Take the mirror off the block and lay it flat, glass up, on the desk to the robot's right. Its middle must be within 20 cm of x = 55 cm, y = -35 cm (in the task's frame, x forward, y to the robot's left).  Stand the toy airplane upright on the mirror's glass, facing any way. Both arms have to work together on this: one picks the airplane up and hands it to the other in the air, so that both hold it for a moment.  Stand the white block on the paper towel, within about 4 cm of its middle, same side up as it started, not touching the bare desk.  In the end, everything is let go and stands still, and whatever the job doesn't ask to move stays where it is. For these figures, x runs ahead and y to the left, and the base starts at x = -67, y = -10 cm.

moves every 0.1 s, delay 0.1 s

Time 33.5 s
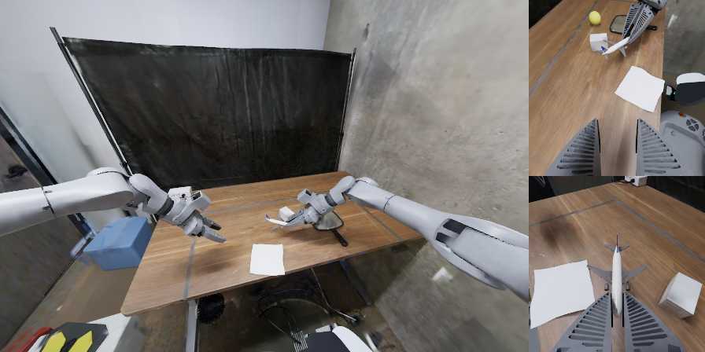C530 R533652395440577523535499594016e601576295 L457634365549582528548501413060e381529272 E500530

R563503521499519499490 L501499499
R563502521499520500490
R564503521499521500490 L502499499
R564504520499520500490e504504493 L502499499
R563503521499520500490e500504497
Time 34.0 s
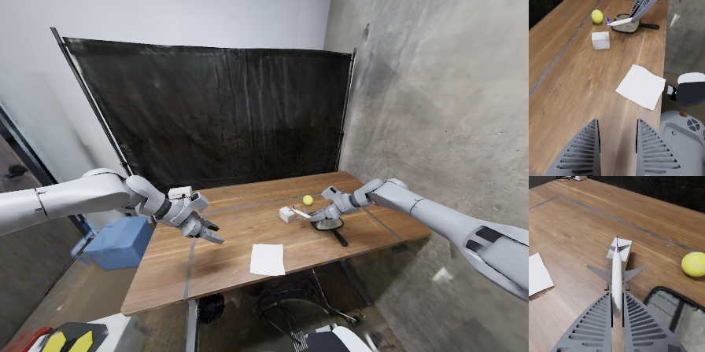C530 R561652406451577540562500578016e607575289 L457634364549582529549501413060e380528270 E500530

R562507519499520499490
R556507518499518500490
R553507518499517501490
R531516513500511501490
R510524507501504501490
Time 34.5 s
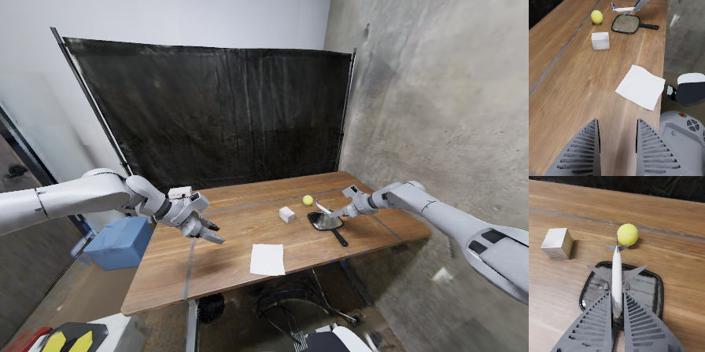C530 R594656416468578553586500551016e606576290 L457634364549582529549501413060e380528270 E500530

R499516503
R499507500 Le500505499
Le500505499
L500510492
hold
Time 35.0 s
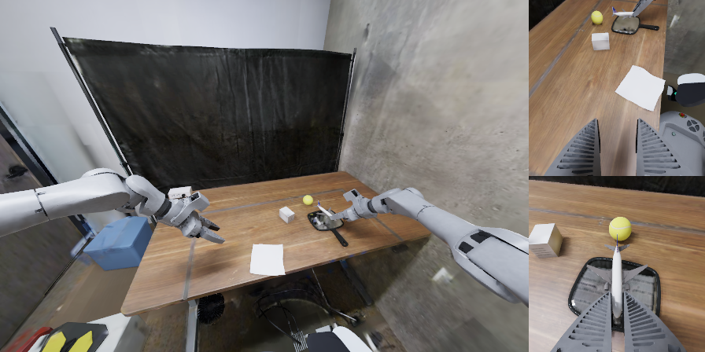C530 R596661418469578555587500549016e602577292 L457634364549582528549501413060e380529270 E500530

L499495504
L499497503
hold
hold
hold
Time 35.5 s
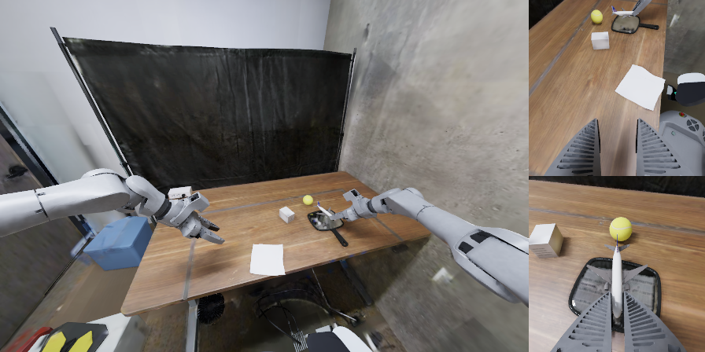C530 R596661418469577555587500550016e602577292 L457634364549582529549501413060e380529270 E500530

hold
R500508499
R501516498
R500516497
R500513497
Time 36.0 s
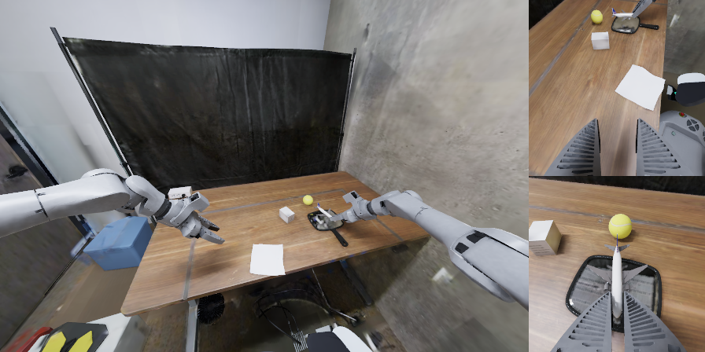C530 R596664418469577555587500550016e601578292 L457634364549582529549501413060e380529270 E500530

R500510497
R500508497
R500505498
R500503498
R500502499499500500537
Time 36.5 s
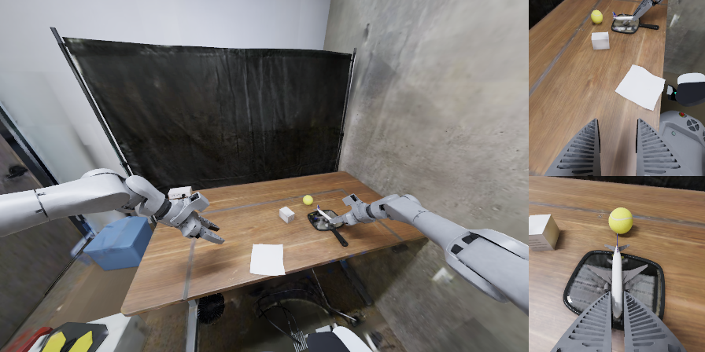C530 R596668417469577555587500550016e600579293 L457634364549582529549501413060e380529270 E500530

R500502499499500500537
R500500500500501500528
R500500500500500500505
hold
hold
